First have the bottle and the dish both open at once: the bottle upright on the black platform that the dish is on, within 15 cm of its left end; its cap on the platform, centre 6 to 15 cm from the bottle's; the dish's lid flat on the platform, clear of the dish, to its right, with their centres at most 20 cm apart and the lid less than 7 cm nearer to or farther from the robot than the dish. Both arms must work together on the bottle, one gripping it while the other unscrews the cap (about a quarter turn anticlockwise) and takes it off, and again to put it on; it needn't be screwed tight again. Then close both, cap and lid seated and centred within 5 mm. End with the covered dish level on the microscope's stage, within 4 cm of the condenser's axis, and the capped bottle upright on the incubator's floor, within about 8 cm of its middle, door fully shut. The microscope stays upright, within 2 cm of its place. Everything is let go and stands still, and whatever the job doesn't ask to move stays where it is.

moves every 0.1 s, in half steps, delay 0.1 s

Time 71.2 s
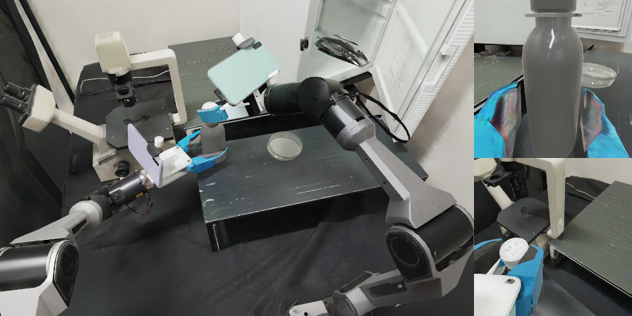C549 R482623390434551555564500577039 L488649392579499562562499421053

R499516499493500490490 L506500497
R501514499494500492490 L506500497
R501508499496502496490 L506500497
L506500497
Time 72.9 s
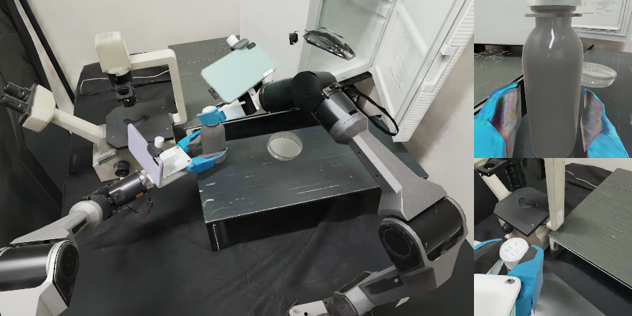C549 R482626390437557553564500577039 L488649392579499562562500421053

R497510497500484500490
R496514496499478499490
R496516496499476499490
R494516494500474500490
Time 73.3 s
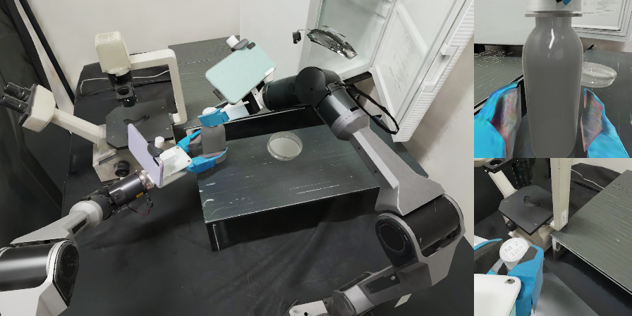C549 R482627390434557548558499582039 L488649392579499562562500421053

R496516496499490501490 L500500500500496500490
R497516497497504500490 L501500501500490500490
R499516501497524500490 L499500504500480500490
R499514501497536500490 L496500504501474499490
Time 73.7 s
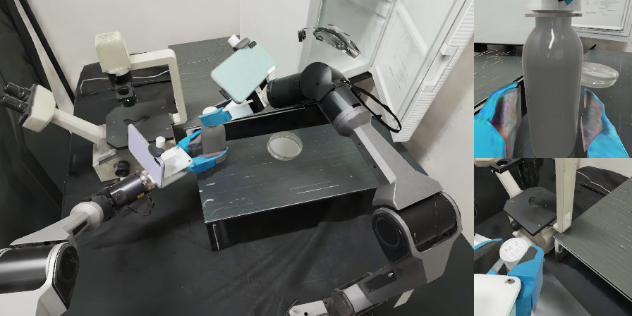C549 R482627390432556546555499583039 L488649392577499564564500423053

R499512501497544500490 L496500504501470499490
R499512501496546502490 L494500506500468500490
R501512501497548503490 L494502506500468500490
R501514501497548503490 L493500504500468500490
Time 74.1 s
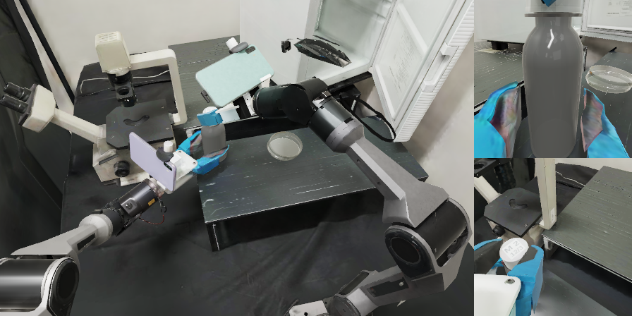C549 R482627391445557562574498567039 L488649393565499576576499435053

R500514500497540503490 L494500503501472501490
R500514500496532502490 L494502503501478501490
R497512500497518500540 L493502502500486500540
R493512499497508500540 L494502500500492500540
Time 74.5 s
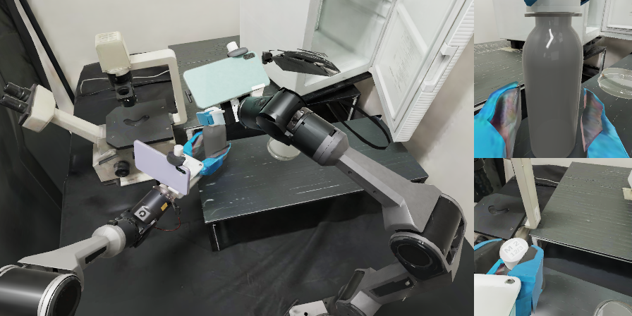C549 R483627391459556572587500549045 L488650393554500584584500446059

R496510502499502499540 L490498502501496499540
R502506504500500500521 L480486506504494498525
R504504507501502499508 L479482508506494497512
R504502507 L479482508506494497500
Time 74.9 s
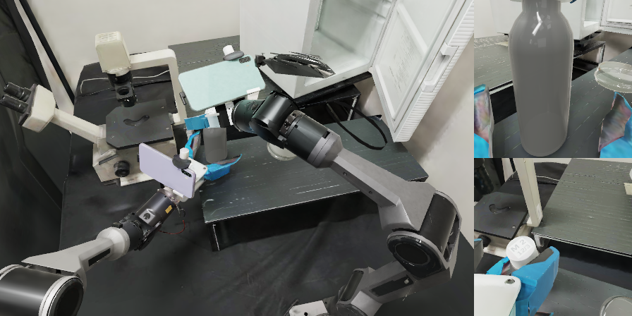C549 R481628390460557572588501548092 L490652393554502584584500446107

R504504507 L479482508506494497500
R504504507 L480482506506496497500
R504504507 L480482506506496497500
R503504506 L473480494504496496500
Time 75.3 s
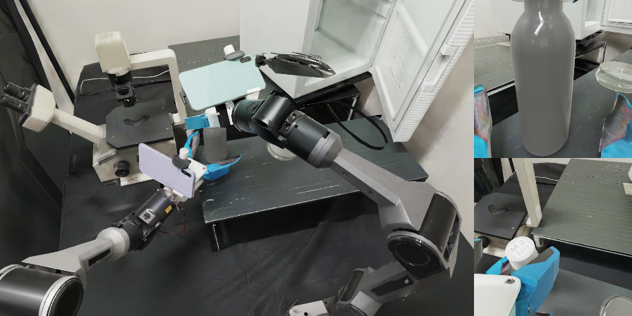C549 R481628390460557572588501548093 L489652393554502584584500446109

R503504506 L466480481506496497500
R504506507501498499500 L451476459506496497500
R504508507 L441470443506496497500
R502508504503496500500 L438466438507496496500
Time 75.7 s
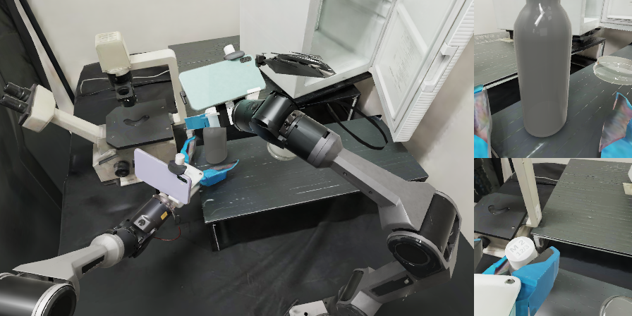C549 R482628390460557572588501548093 L486653388554503584584500446109

R502512504504492501500 L429466441507492496500
R502512504509490503500 L422468445507488496500
R502510504510488504500 L421470452506486497500
R500510503511486505500 L414472462506480497500
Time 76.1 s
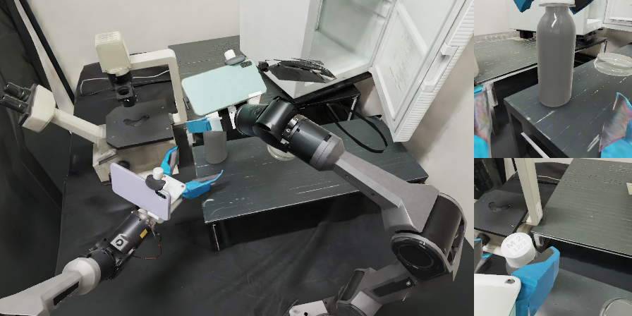C549 R482631390458556571586500551093 L476652377550503586587500450109

R499512504512486508500 L407474473507474498500
R499514504512486508500 L403480480504472498500
R499516504513486510500 L394484487504468498500
R499518504516488510500 L389484489504466498500
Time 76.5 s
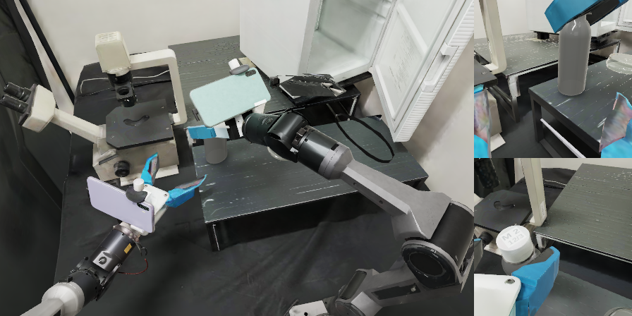C549 R481634390451551570582501557093 L465650371541503591591500459109

R499516504516488510500 L389484489504466498500
R499514504516490512500 L388484487503464500500
R500514506516492512500 L386484486503464500500
R500512506516494512500 L389484486503466500500
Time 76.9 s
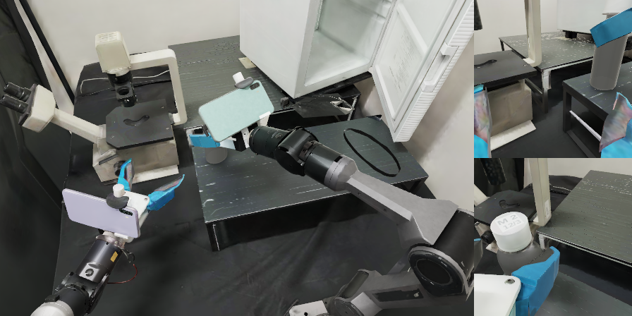C549 R481639390444545570578500562093 L451649369526503596597500474109

R502512507516496512500 L391486484503466500500
R504512507516498512500 L389486483503466500500
R504510507516500512500 L391486481503466500500
R506510508516502512500 L389486480503466500500
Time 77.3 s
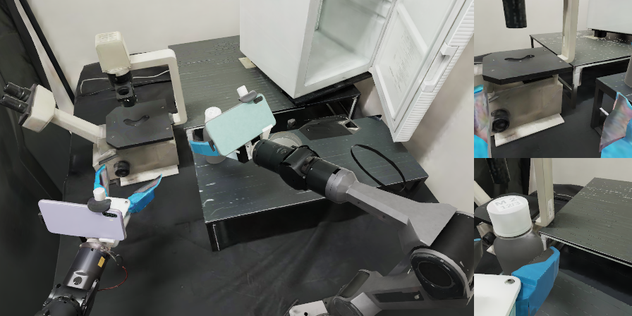C549 R480644390440537571576500565093 L436649366511504599599501489109

R506508508516502512500 L389486480503466500500
R507508510514504511500 L392486480503466500500
R507508510512504508500 L391486479503466500500
R504510510510504507500 L392486477503466500500
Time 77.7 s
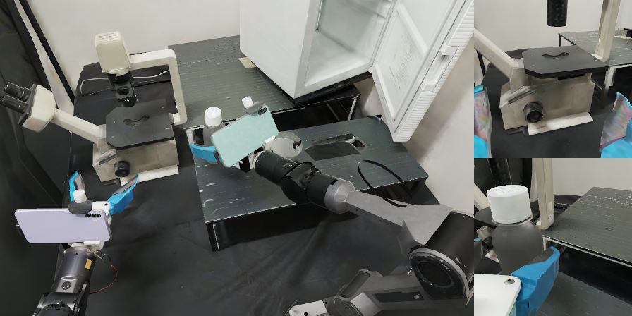C549 R480646391438528573576501565093 L422649364495505600600501505109

R504512507509504505500 L398486477504470498500
R503508506507504504500 L420484482504476498500
R504506504504502501500 L432482485506480500500
R506504506 L439482486504482501500
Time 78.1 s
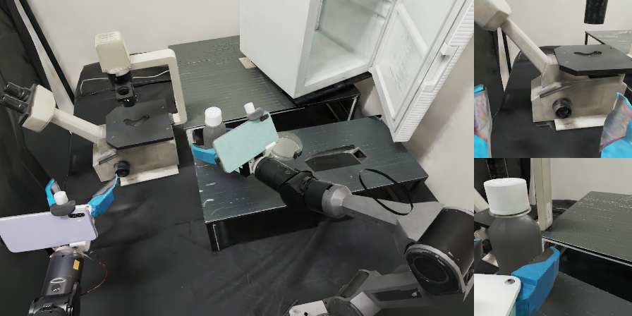C549 R480647391438524575577501564093 L410650361482506598598500518109

R506504506 L439478486504482501500
R504504504504502501500 L443478487504484501500
R504506504 L449474490507484501500
R506506506 L453470491509486503500
